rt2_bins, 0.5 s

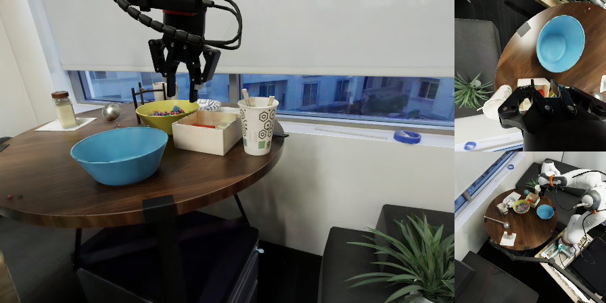R 459 -69 145, -6 14 -99, -35 92 15, 48. Camera 152 -488 253, 65 63 -42, 69 -73 -3

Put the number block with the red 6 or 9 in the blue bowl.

0 169 150 126 88 113 120 119
